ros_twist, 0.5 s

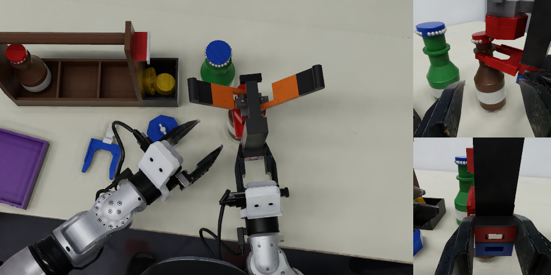R 294 -46 100, 98 21 1, 21 -98 2, 30. L 300 28 110, 74 -66 -11, -66 -75 0, 49. Camera 80 3 967, 25 3 -97, 11 -99 0

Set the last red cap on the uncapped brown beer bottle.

right_twist: {linear: {x: 0.010, y: 0.001, z: -0.010}, angular: {x: 0.00, y: 0.00, z: 0.00}}
right_gripper: {position: 0.000}
left_twist: {linear: {x: 0.000, y: 0.000, z: 0.000}, angular: {x: 0.00, y: 0.00, z: 0.00}}
left_gripper: {position: 0.050}
